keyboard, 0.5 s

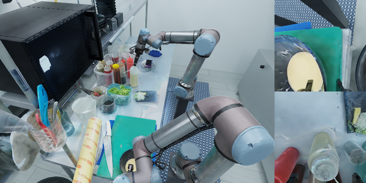R -17 758 1210, -26 96 5, -17 0 -99, 87. L -37 942 312, 7 91 42, -15 42 -89, 40. Camera 1023, 0 68 74, 100 0 0

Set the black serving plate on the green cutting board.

L> a3 r60 s2 x23
